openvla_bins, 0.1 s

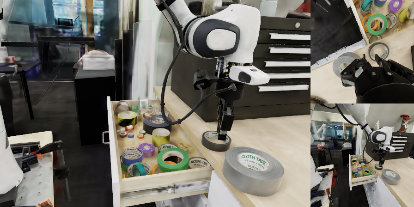R 197 88 613, -5 94 35, 20 -33 92, 40. Camera 355, 5 -94 -35

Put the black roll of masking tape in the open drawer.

128 134 131 128 128 128 117
